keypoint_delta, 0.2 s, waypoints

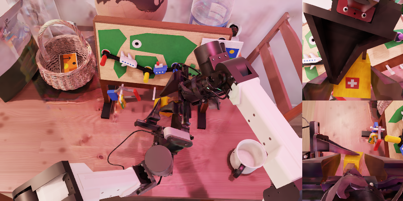R 51 597 359, -68 73 8, 6 -5 100, 46. L 65 618 361, 11 -9 99, 89 45 -6, 49. Camera 849, 3 85 52, 100 -3 0

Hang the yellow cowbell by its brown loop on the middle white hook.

R504505501509508499512507508 L496497502458481504530519498
